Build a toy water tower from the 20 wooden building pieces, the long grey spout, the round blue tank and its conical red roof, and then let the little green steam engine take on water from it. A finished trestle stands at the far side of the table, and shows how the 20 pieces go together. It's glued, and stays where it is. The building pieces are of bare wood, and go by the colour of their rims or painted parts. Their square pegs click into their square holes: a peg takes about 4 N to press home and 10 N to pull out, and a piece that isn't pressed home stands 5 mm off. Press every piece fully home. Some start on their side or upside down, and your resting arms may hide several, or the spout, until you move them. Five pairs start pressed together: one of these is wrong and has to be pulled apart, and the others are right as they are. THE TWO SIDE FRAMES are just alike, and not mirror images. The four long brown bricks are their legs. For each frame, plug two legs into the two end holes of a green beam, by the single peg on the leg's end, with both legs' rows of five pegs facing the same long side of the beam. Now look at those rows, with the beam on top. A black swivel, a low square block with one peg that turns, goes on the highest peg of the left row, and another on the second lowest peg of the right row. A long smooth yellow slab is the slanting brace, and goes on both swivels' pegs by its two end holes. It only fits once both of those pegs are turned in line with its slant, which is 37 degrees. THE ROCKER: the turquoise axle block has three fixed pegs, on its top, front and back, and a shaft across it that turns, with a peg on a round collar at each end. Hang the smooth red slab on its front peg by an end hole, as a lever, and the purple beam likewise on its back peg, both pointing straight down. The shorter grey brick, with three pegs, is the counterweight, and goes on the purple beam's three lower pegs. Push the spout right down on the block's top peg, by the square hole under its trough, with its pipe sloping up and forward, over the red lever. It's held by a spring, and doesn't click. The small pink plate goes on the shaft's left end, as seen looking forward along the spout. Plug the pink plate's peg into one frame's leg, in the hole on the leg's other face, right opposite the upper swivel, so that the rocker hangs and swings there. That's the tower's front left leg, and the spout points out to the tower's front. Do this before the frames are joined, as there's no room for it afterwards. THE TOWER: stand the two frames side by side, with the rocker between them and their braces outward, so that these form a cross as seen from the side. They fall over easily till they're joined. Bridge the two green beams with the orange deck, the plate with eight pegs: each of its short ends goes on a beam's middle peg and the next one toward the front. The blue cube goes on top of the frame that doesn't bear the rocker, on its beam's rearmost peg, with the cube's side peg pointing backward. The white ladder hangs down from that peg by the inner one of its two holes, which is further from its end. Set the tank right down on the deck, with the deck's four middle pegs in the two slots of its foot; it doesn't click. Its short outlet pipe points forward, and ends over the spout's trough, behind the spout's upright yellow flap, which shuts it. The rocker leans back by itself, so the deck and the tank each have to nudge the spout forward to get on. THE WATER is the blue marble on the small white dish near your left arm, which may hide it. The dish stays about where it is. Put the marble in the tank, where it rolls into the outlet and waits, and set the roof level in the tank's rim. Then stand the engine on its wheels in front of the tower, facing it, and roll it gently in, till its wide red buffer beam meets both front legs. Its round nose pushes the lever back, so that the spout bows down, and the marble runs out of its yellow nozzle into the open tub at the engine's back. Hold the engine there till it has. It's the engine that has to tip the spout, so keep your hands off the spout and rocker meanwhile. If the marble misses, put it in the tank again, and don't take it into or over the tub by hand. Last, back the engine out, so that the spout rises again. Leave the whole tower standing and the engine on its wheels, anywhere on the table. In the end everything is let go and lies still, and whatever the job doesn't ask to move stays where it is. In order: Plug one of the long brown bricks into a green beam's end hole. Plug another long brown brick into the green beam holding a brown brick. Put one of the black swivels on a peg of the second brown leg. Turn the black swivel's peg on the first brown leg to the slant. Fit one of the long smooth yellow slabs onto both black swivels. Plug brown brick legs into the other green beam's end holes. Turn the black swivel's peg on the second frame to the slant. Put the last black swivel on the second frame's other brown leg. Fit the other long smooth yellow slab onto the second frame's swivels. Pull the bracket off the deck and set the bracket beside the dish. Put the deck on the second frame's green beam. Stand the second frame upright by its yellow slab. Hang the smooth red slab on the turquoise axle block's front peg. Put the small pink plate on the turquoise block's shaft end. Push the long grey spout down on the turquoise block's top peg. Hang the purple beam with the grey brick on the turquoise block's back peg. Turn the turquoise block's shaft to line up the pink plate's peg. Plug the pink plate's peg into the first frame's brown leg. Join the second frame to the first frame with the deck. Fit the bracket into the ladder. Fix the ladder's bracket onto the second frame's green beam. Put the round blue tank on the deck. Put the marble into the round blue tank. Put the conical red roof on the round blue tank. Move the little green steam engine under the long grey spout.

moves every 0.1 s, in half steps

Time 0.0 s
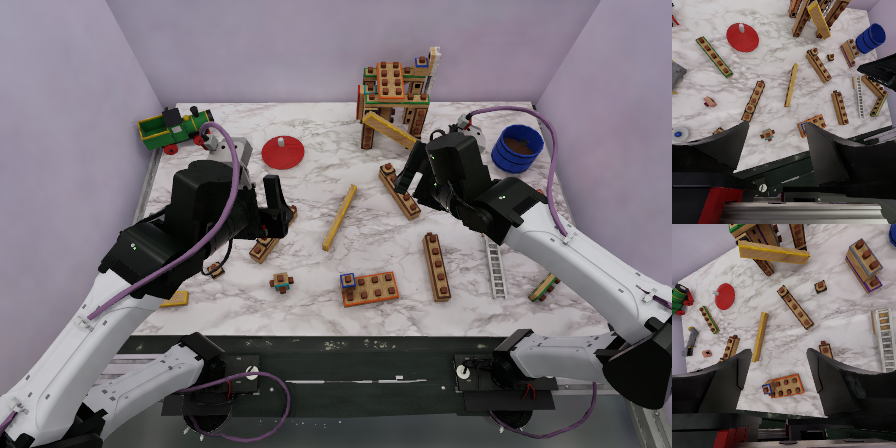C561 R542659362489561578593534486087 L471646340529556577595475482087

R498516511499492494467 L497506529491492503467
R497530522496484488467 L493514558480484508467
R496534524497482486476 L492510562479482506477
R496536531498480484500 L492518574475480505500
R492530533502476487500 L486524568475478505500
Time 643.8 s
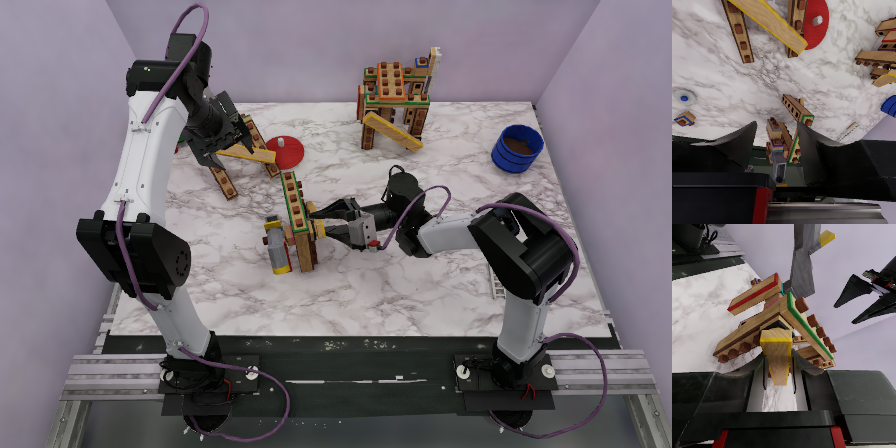C561 R488678348403504478482427565031 L449655377508593536584474549062

R503508492509500501490 L472516575496454463500
R503508492509500501490 L467516574496454463500
R503508492509500501490 L464520569496454463500
R501508491508502503490 L459522566496454463500
R503506492506502502490 L455522564496454463500
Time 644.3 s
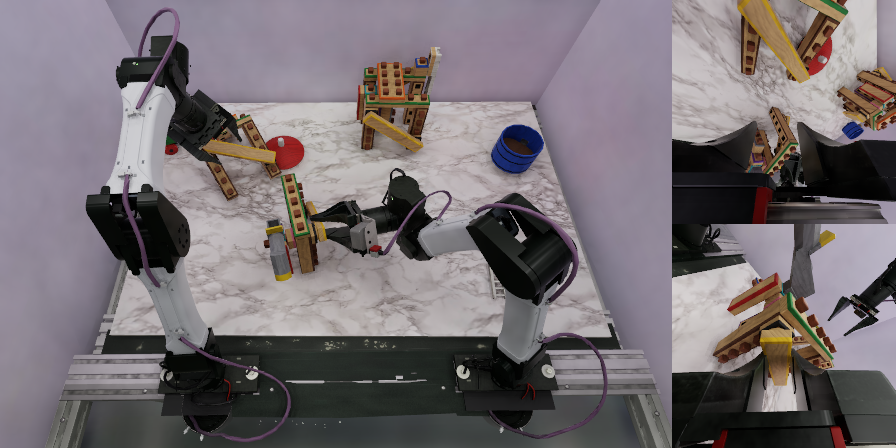C561 R488679347403504477482424563031 L440664389512594532560468573062

R502506494506502502490 L452522564497454465500
R500506493506502502490 L449524562497454465500
R500506493506502502490 L447526558497454465500
R500506493506502502490 L447522554499456466500
R502506494506500502490 L463510545502468472500
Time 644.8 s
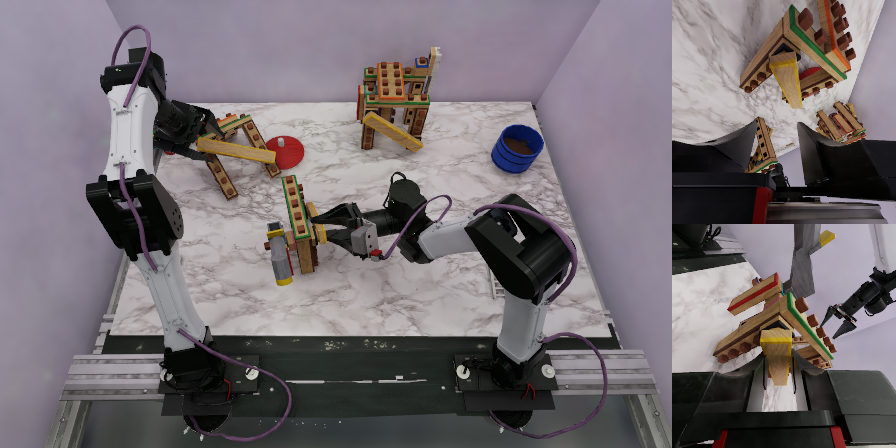C561 R488679347403503478483423561031 L429674397518594528531468590062

R502506494506500502490 L473508540504474476500
R502506494506500502490 L482504538507480478500
R501506496506500502490 L486506536506480480500
R501504496 L480508537508482481500
R501504496 L481506536508484484500
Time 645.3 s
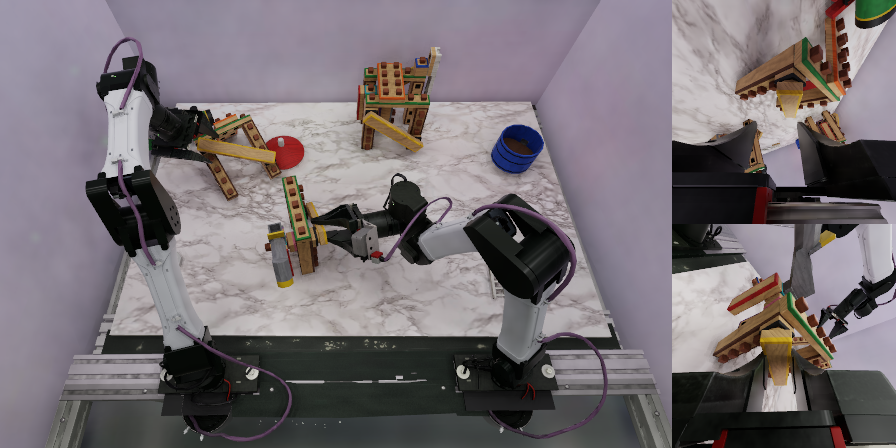C561 R489680346403503478484422561031 L426679400521594527516470594062

R501504496 L490502534511490488500
R501504496 L497498529511496491500
R499504497504502501490 L506498528513498492500
R499502497 L508502524512500493500
R499502497 L512508522510502492500
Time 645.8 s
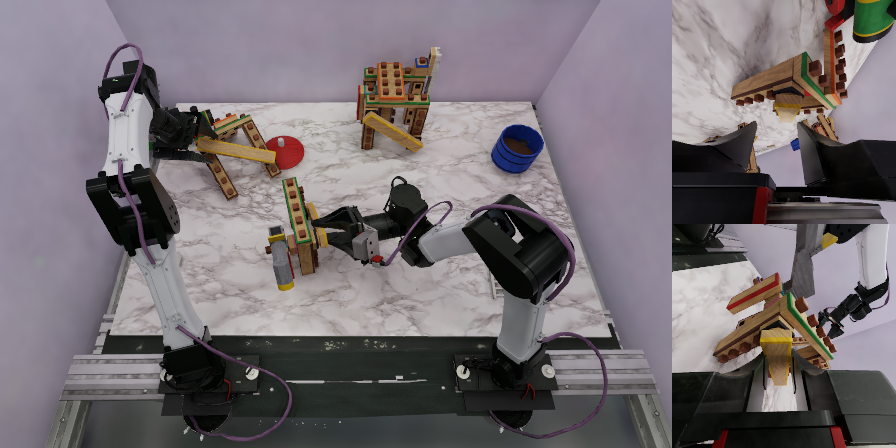C561 R489680345403503478484420558031 L425682402521594528512470595062

L510498521510502492500
L507490522512502493500
L508488520512502493500
L509488518512502493500
L509488516510502492500
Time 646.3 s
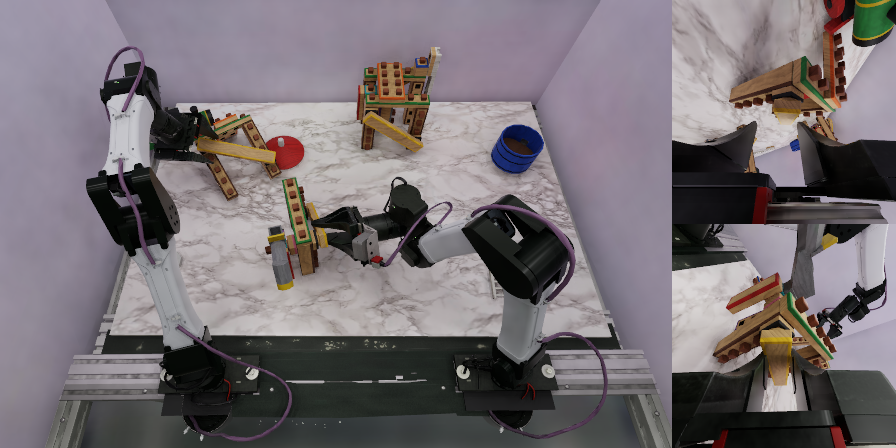C561 R489680345402503478484420558031 L424683403521593529511469594062

L510486514510502492500
L508484513509502494500
L505486511508502496500
L503490507
L501492503
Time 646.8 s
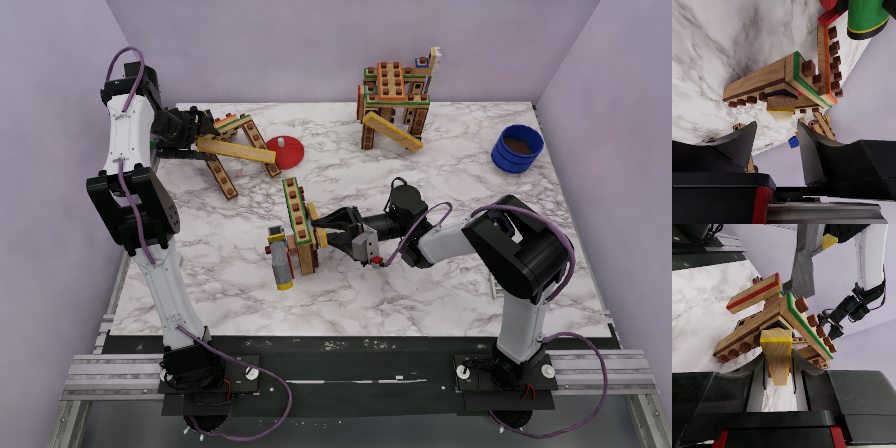C561 R489680345402503478484420558031 L426682405525592531511465593062

L499492502
L498494499
L498496499
L498496499
L498496499
L498496499
L498496499
L498496499
L498496499
L498496499
L498496499
L498496499
L498496499
L498496499
L498496499
L498496499
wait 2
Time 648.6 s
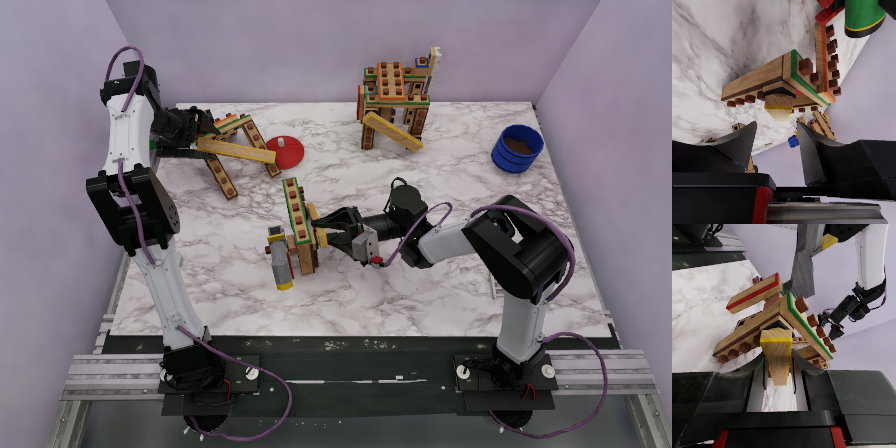C561 R489680345402503478485420558031 L426681405525591532511464593062

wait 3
L508512506501500498500
L518520512504502498500
L516522513
L521526516
L522524517
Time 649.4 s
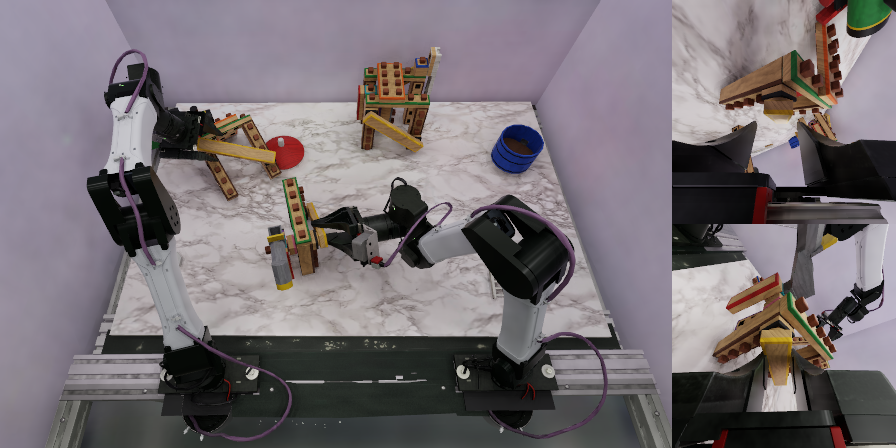C561 R489680345402503478485420558031 L427683406525591533512463592062

L522526517
L517522514
L516522513
L514526512
L515530510
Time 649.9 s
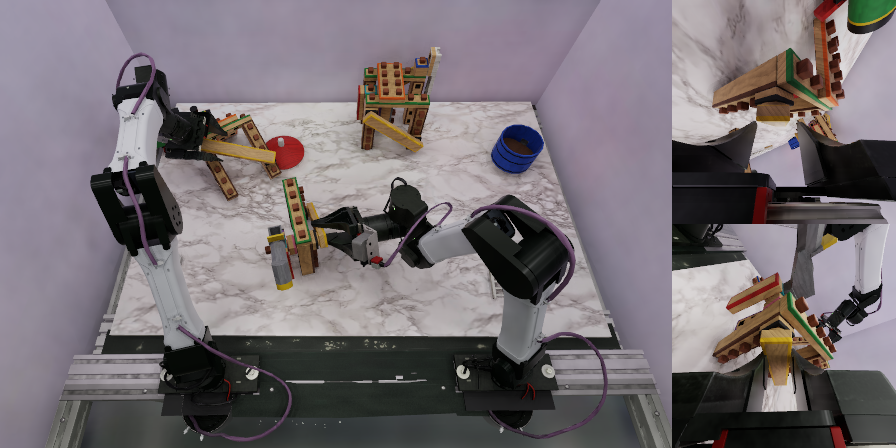C561 R489680345402503478485420558031 L429685407525591534512462592062

L515530510
L514528512
L511526509
L508524506
L507524504
